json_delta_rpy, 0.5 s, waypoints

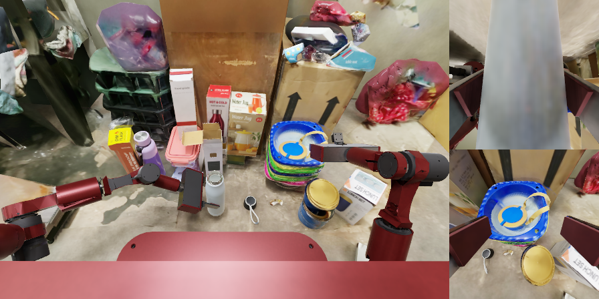R 565 -347 382, 75 0 -67, 1 -100 0, 86. L 499 29 152, 1 -83 -55, 100 1 0, 73. Base. Camera 91 -2 928, 65 0 -76, 0 -100 1

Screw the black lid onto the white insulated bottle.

{"right": {"position": {"x": 0.2, "y": -0.8, "z": -0.4}, "rotation": {"roll": 0.2, "pitch": 0.0, "yaw": -0.1}, "grip": 0.92}, "left": {"grip": 0.34}, "base": {"forward": 22.1, "left": 0.1, "turn_left": 0.1}}
